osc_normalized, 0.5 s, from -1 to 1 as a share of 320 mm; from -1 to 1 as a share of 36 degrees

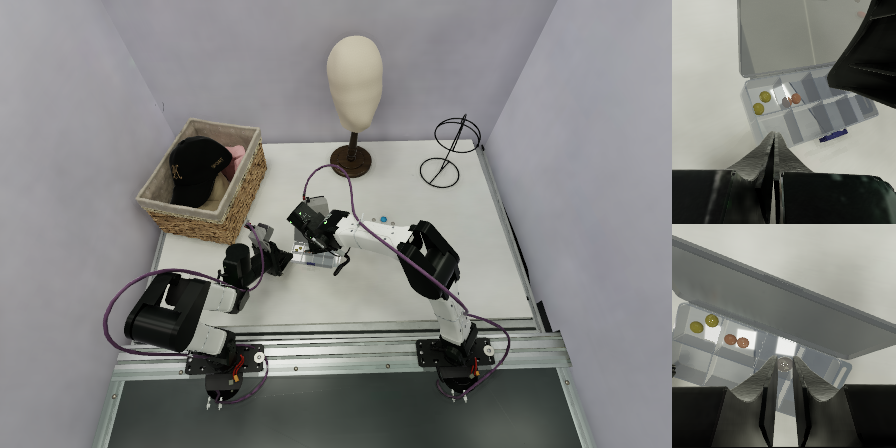R 311 51 43, 52 10 -85, 18 -98 0, 12. L 284 145 40, 72 -61 -32, -50 -78 38, 0. Camera -170 16 945, 53 -1 -85, -3 -100 0

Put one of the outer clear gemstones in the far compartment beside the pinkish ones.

[0.000, -0.005, -0.007, -0.013, -0.002, 0.000, 0.50, 0.000, 0.000, 0.000, 0.000, 0.000, 0.000, 1.00]
